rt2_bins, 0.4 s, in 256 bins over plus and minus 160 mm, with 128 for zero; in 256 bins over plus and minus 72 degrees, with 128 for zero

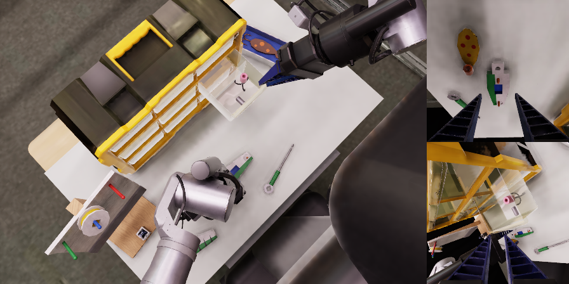R 298 -195 251, 42 54 -73, -42 -60 -68, 24. L 224 -23 44, 0 -30 -95, 100 0 0, 55. Camera 178 82 1016, 14 -14 -98, -71 -71 0

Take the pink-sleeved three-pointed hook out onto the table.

0 142 130 125 98 141 130 195 128 128 128 128 128 128 119
